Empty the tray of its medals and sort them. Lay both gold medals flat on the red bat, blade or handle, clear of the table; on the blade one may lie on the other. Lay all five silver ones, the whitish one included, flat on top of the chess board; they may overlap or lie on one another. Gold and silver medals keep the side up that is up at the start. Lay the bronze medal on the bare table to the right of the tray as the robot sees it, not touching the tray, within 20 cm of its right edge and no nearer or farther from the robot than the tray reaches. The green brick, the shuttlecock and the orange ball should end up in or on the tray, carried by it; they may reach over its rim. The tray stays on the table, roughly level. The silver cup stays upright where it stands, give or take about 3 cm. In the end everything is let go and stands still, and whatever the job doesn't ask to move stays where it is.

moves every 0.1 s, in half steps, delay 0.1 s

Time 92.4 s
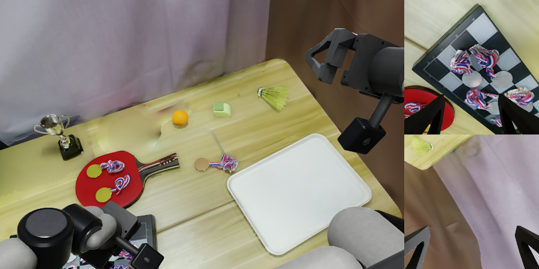C557 R544596343467561572410457495089e612624269 L449672294501600500450501413057e419570228

L452488491502490501500
L485492505
L502494512
L504496510
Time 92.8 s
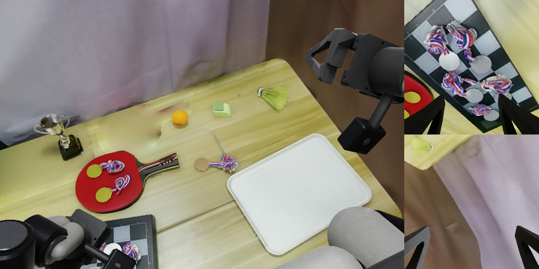C557 R544596343467561572410457495089e612624269 L442672291500600500455500411057e420568222

L502496510
L502494512
L503496508
L503498503
L501498503
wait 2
R501500503e500500500
R505504509e499502502
R509510519498502499500e498504504
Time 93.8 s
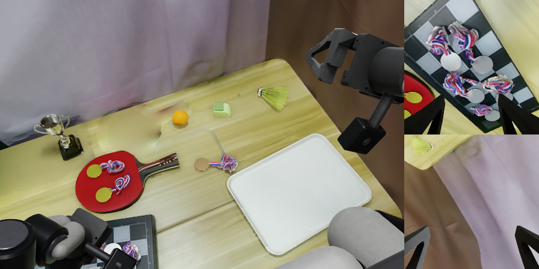C557 R544597343467562571410457495089e612624270 L442671292500600500455500411057e420568222

R516516530498504499500e499506508
R520518536500506500500e499508508
R522524541500506500500e496512509
R523534549498504499500e496512514
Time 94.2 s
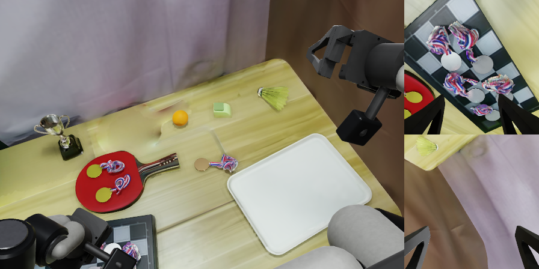C557 R548601351470564571409458499089e612626271 L442671292500600500455500411057e420568222

R524540551497504497500e496512516
R524546553495504496500e495514517
R521554554495504496500e494516519
R518562555495502496500e492520518
